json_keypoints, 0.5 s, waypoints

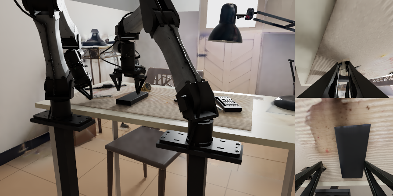R 286 132 51, 4 4 -100, -10 -99 -4, 98. L 202 270 29, 22 -27 -94, 82 58 2, 25. Camera -556 -332 279, 88 39 -27, 41 -91 0
{"right": {"points": [281.3, 127.5, 170.4, 291.7, 190.6, 53.0, 279.4, 73.6, 48.1]}, "left": {"points": [176.3, 302.4, 141.3, 221.0, 283.0, 29.4, 184.0, 256.8, 28.3]}}

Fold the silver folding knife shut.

{"right": {"points": [278.7, 113.7, 174.9, 289.4, 173.3, 55.6, 285.5, 55.2, 54.9]}, "left": {"points": [171.4, 303.1, 133.3, 203.1, 275.4, 20.5, 186.9, 263.7, 20.6]}}
